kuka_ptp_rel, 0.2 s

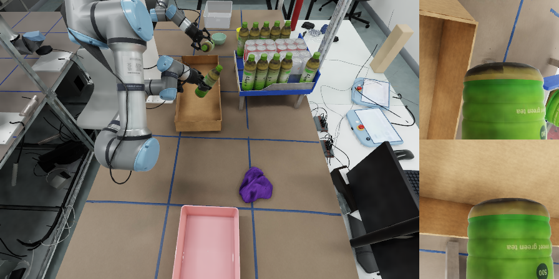R joints 11 -88 127 -54 63 237, 357 -178 209, 61 38 -70, -39 91 15, 63. L joints -3 -94 -128 -115 -42 -178, 343 190 211, 75 -22 -62, 66 25 71, 64. Camera 436 -1129 1015, -5 58 -81, 100 5 -3

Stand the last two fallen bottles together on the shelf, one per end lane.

R: PTP_REL {A1 0.84, A2 2.92, A3 -5.04, A4 9.62, A5 -5.24, A6 -7.50}
R: GRIP(24.4)
L: PTP_REL {A1 -1.88, A2 -1.41, A3 4.37, A4 -12.28, A5 2.64, A6 -7.54}
L: GRIP(24.1)
